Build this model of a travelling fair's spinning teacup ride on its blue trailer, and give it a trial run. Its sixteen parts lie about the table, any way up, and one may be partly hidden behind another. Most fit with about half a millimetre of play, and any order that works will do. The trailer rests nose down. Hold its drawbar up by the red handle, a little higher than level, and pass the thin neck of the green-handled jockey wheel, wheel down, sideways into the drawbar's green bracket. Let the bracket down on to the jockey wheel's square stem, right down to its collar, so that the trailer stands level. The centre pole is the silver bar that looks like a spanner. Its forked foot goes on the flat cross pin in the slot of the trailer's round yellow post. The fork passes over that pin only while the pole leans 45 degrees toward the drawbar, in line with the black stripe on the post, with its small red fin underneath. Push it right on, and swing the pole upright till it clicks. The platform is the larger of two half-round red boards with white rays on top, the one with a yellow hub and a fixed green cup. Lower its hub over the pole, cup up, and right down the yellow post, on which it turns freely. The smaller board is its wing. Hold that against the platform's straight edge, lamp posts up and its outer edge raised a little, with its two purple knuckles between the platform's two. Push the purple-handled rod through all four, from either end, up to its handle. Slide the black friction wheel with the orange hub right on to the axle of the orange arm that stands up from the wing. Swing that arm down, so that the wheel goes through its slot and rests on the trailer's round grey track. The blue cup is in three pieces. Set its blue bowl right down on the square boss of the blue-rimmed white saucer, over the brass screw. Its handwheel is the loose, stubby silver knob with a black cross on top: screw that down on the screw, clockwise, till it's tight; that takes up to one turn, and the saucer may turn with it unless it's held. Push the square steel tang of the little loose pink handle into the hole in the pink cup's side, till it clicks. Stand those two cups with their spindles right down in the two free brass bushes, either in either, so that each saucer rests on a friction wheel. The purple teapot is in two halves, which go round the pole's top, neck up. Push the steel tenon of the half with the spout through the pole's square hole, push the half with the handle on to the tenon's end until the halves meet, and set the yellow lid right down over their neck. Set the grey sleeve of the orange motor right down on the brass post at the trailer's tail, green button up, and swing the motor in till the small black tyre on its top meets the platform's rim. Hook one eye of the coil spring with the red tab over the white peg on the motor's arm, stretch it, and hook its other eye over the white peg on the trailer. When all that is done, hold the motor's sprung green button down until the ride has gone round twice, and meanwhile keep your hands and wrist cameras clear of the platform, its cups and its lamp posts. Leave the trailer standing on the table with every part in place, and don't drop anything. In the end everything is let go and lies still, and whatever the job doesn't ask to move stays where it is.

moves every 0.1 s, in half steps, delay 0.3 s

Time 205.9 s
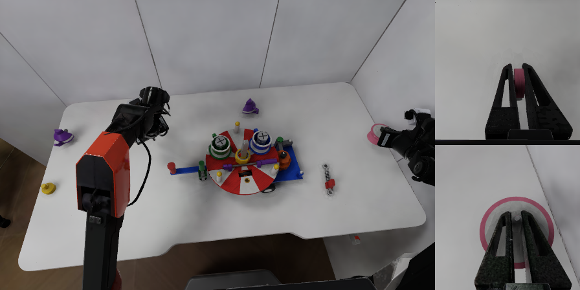C560 R635648353511551585599500487007 L444660354473587541583500555008

hold
hold
hold
R480492498495504507493 L518488502502514498494
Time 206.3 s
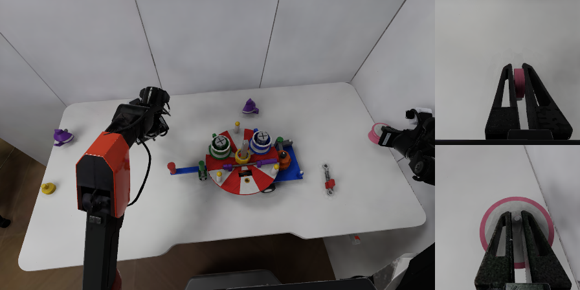C560 R636647353511550586599500487007 L444660354473587541583500555008

R458484495492506517493 L536478504504526496494
R419464487486512533493 L568452506511548495494
R394450478481516542493 L596432503517568494494
R376438472479516546493 L609418496523576495494
R376434472481518546493 L608408488529576497494
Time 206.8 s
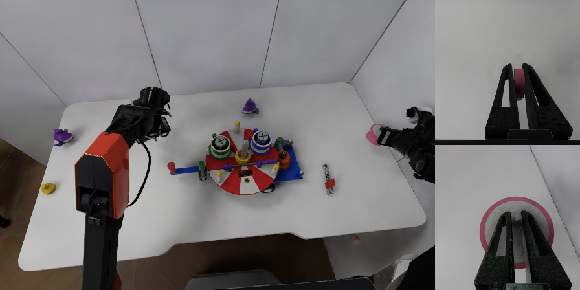C560 R632646351511555583598509481007 L448659354480588543590499543008

R377438470478518548493 L603404480532576500494
R377440470476518548493 L602402473534576500494
R377440470476518548493 L597400465538574500494
R377440470478518548493 L591400458542572501494
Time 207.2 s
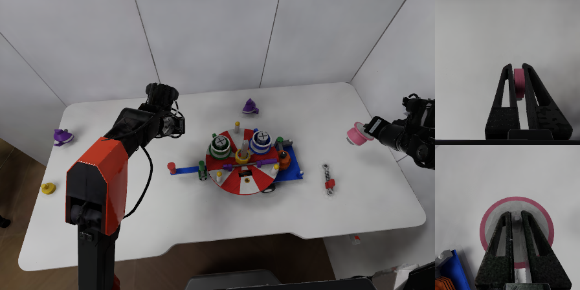C560 R610636346501569572586537464007 L467648354508582557600496492008

R377442468478518548493 L587404448546568503494
R375442465476518548493 L585404445548566504494
R375444467476518550493 L587420448550566504494
R375448467476516550493 L590436456554564502494
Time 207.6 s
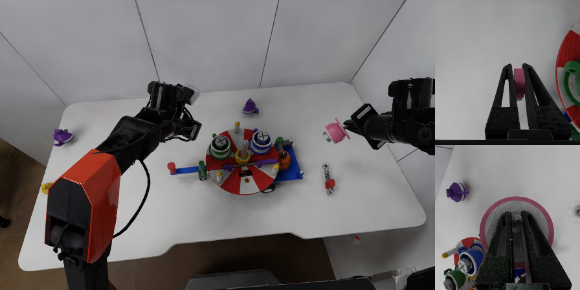C560 R587626339486578561561556444007 L485633348538568562582507443008

R381452468477516546493 L591466462554560504494
R385452467477516546493 L592486466554560504493
R400458472482512538493 L591496462556558504493
R418468474484510530493 L587500460558554503493
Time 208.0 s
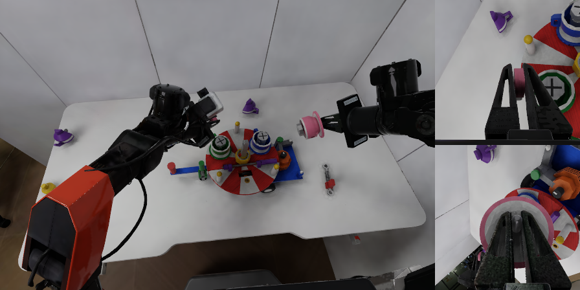C560 R564614333466578553529562427007 L502620339564548559548535420008

R446480482488506519493 L582504451558552501493
R463490486493502511493 L577504444560550501493
R481498494495502506493 L570504436561548499493
R490504497 L565502429563548497493
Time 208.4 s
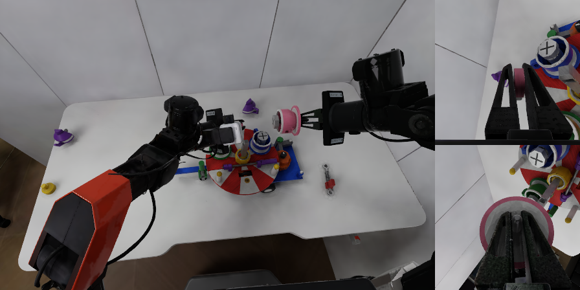C560 R547606328452573548505557418007 L519617332584528546515569429008

R496504498 L555504426563544493493
R496504498 L549504425561540493493
R496506500 L538508432551532494493
R496506500 L529506441541526493493
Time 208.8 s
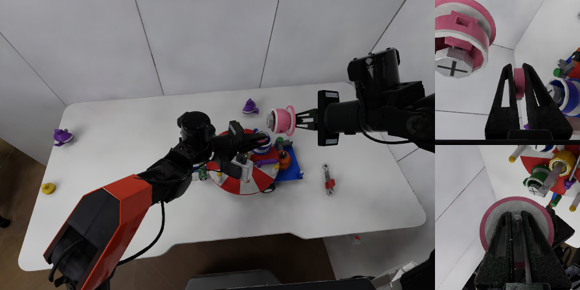C560 R544605327450572547502556417007 L531616320596511524498594466008

R498504498 L517504460527518493493
L511504473517512496493
L506504487508504499493
L505502494
